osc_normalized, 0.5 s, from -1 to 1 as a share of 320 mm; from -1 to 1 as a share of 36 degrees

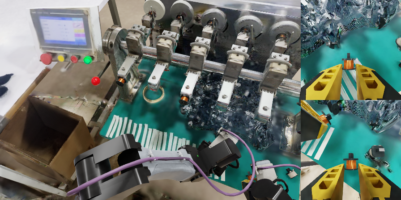R 182 -150 19, 61 20 -77, 34 -94 2, 25. L 260 -40 21, 52 -35 -78, -55 -84 1, 24. Camera -1 81 754, 50 18 -85, 19 -98 -9

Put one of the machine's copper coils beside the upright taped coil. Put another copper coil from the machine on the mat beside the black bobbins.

[0.000, -0.002, -0.006, -0.001, 0.000, 0.000, 1.00, 0.005, 0.002, -0.008, -0.003, -0.002, 0.010, 1.00]
